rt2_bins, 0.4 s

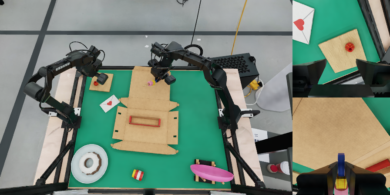R 228 -46 113, -27 32 -91, -77 -64 1, 11. L 243 328 95, 8 -6 -99, 49 87 -1, 69. Camera -284 9 1012, 40 1 -91, 1 -100 -1

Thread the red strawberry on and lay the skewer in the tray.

0 128 128 128 128 128 128 255 132 137 122 134 135 132 35
